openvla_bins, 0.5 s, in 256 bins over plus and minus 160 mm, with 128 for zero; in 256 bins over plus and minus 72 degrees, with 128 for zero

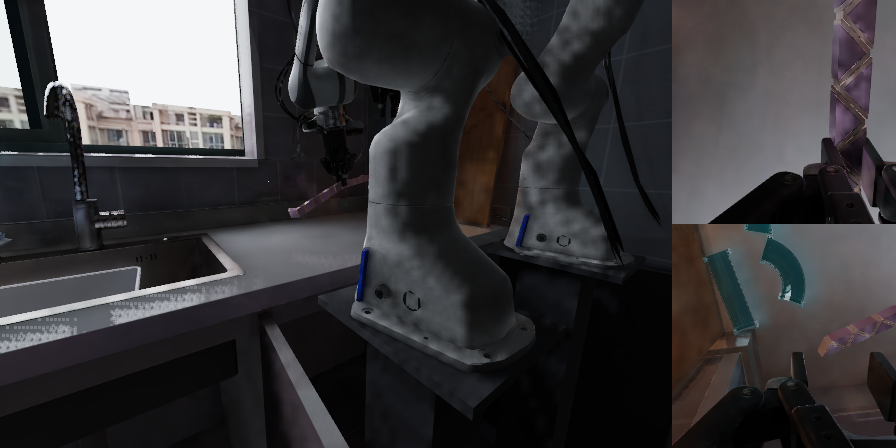R 175 -368 927, 0 98 19, -89 9 -44, 40. L 18 -134 894, 18 95 27, 76 4 -65, 15. Camera 183, 0 -98 -19

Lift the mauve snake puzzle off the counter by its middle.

125 129 125 128 128 128 117 132 125 138 131 132 122 0
